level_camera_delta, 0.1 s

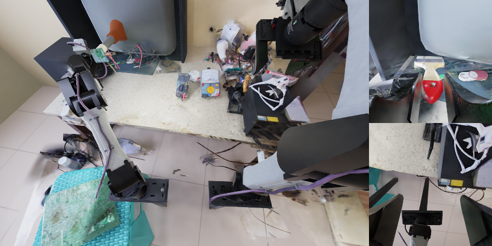R 239 244 342, 2 86 51, 100 0 -4, 87. L -483 415 732, -8 -22 97, 100 -1 8, 32. Camera 568, -2 83 56, 100 2 0

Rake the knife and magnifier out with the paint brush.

R500500500500500500500 L496522517494496499468
